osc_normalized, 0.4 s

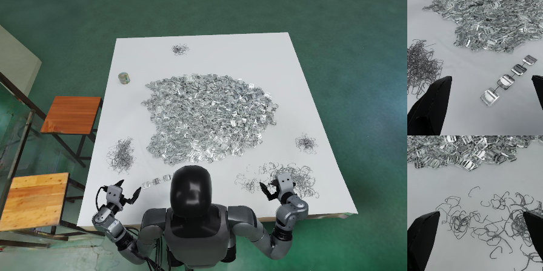R 161 -296 151, 77 27 -58, 29 -95 -6, 82. L 160 275 129, 85 -39 -35, -41 -91 2, 77. Camera -121 -19 1038, 49 -1 -87, -2 -100 0

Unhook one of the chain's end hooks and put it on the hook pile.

[-0.315, -0.570, 0.057, -0.006, 0.002, -0.646, -1.00, 0.122, -0.125, -0.201, 0.464, 0.425, -0.384, -0.19]
